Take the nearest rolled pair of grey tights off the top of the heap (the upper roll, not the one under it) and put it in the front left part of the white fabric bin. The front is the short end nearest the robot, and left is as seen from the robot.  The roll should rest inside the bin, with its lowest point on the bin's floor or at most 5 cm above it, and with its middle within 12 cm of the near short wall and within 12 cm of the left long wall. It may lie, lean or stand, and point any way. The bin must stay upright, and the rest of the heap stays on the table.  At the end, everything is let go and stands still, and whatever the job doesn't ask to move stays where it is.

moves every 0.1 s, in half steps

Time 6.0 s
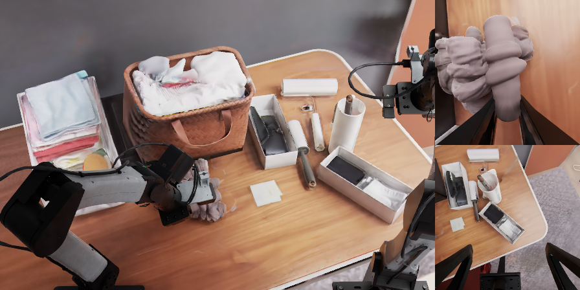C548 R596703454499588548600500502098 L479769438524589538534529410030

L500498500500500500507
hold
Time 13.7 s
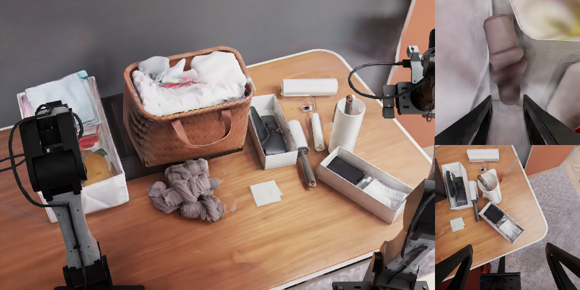C548 R596703454499588548600500502098 L405771449482598494587518545043

hold
L502490500
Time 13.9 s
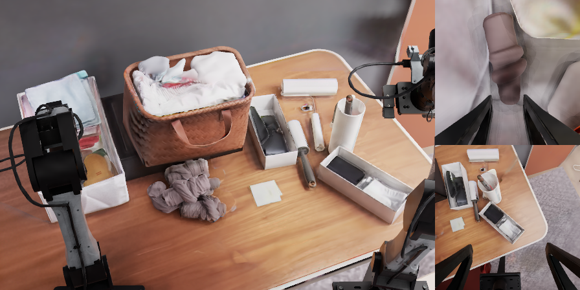C548 R596703454499588548600500502098 L405771449483598494588518545043

L502482502
L501458504
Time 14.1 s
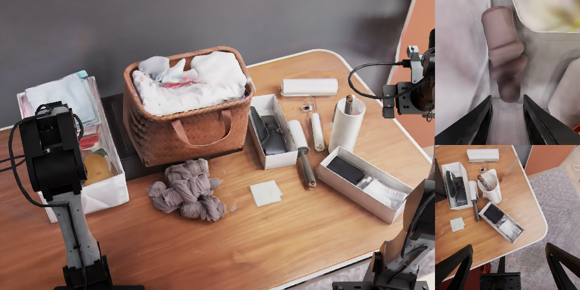C548 R596703454499588548600500502098 L405770448483598492588519544043

L499436508
L496406512506500503500
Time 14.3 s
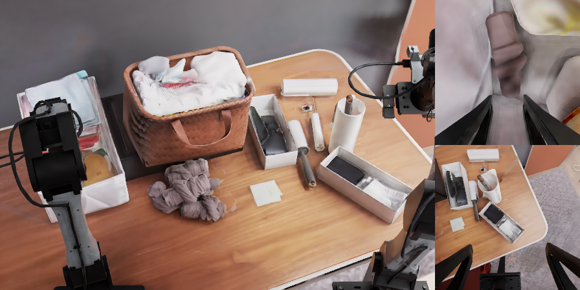C548 R596703454499588548600500502098 L405767449483598491588519544043

L497386506506500503500
L500368500506500503521
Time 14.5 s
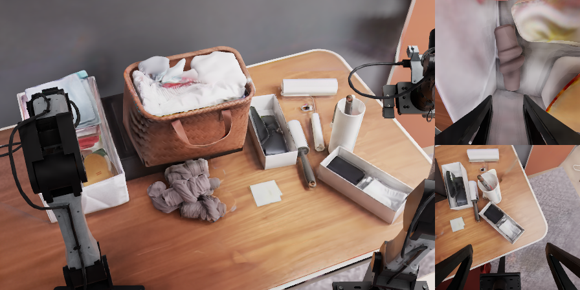C548 R596703454499588548600500502098 L405759451483598493588518544048

L501360494504500501521
L504374488500500500536
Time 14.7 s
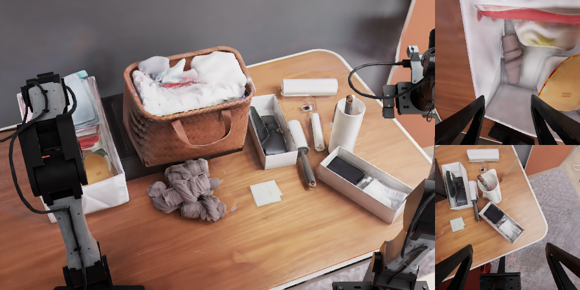C548 R596703454499588548600500502098 L404749452482598495588518545070

L504392482498500500526
L507422479496500499522
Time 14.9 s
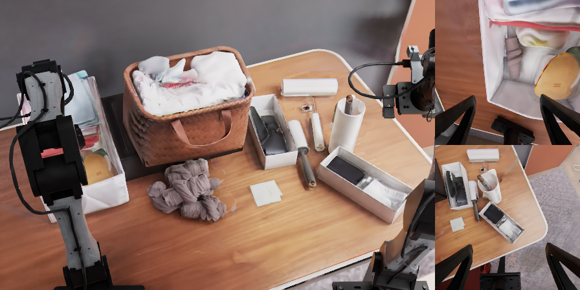C548 R596703454499588548600500502098 L404741452482598495588518545091

L507444479496500499509
L504464484498500500505
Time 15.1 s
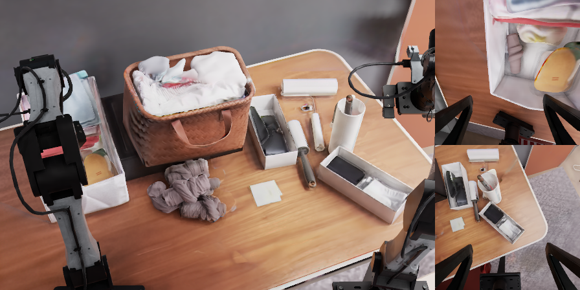C548 R596703454499588548600500502098 L405738450483598493588518544097

L503476490
L501482496
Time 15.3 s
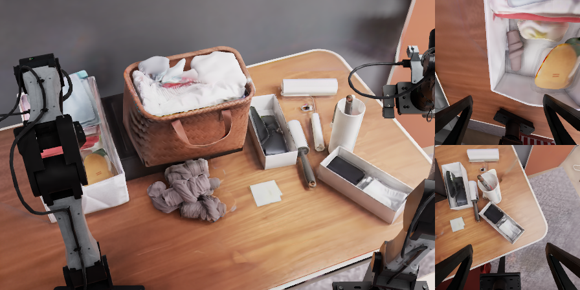C548 R596703454499588548600500502098 L405738449483598492588519544097

L500482500
L498482502506500503500
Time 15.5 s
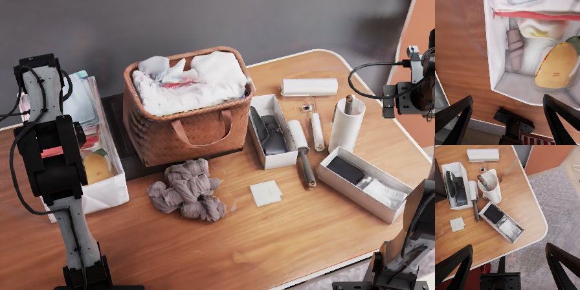C548 R596703454499588548600500502098 L405738449484598491588519544097

L497482504506500503500
L497484504506500503500
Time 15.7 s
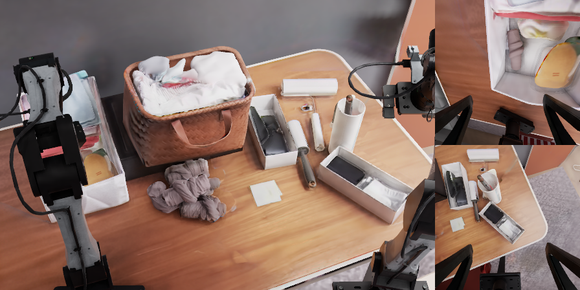C548 R596703454499588548600500502098 L405737449483598492588519544097

L497486504506500503500
L500490500
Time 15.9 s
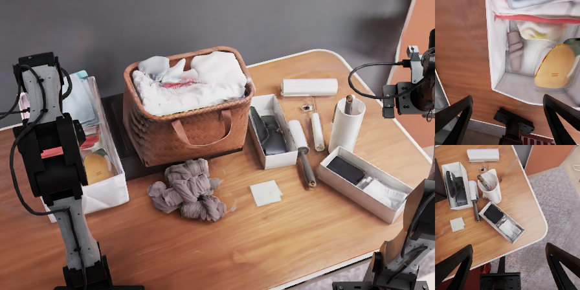C548 R596703454499588548600500502098 L405736450483598493588518544097

L500492500
L500496500
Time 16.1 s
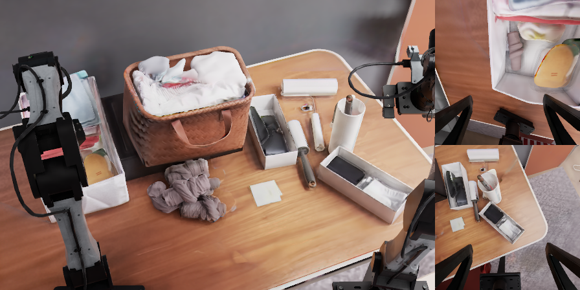C548 R596703454499588548600500502098 L405736449483598494588518545097

hold
hold
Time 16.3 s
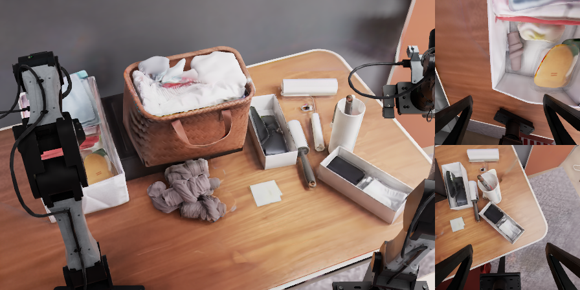C548 R596703454499588548600500502098 L405736449483598494588518545097

hold
hold
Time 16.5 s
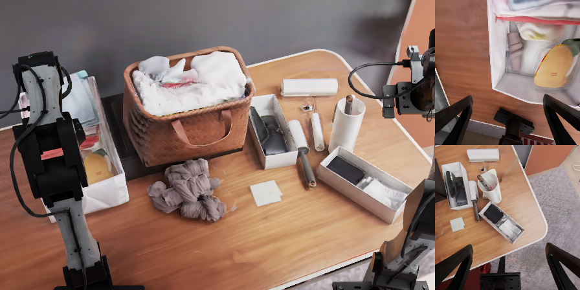C548 R596703454499588548600500502098 L405736450483598494588518545097

hold
hold
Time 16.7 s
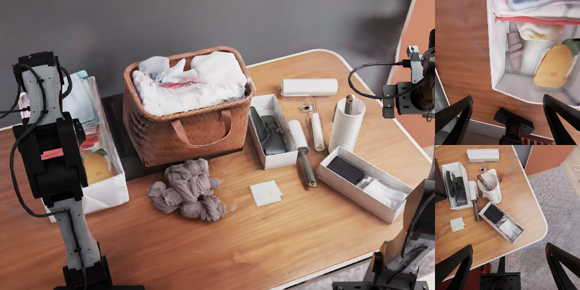C548 R596703454499588548600500502098 L405736450483598494588518544097

hold
hold
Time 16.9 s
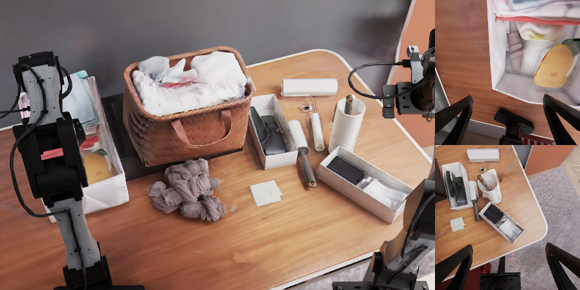C548 R596703454499588548600500502098 L405736450482598494588518544097

hold
hold
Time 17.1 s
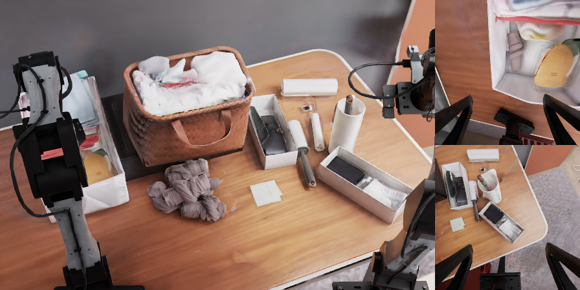C548 R596703454499588548600500502098 L405735450482598494588518544097

hold
hold
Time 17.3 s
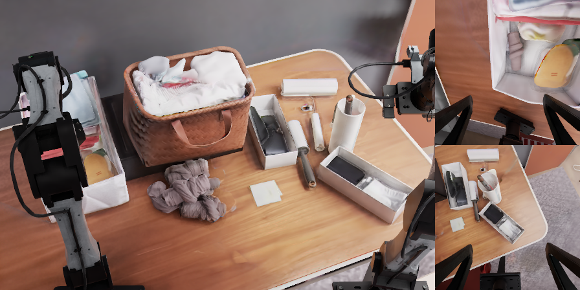C548 R596703454499588548600500502098 L405735450482598494588519544097

done
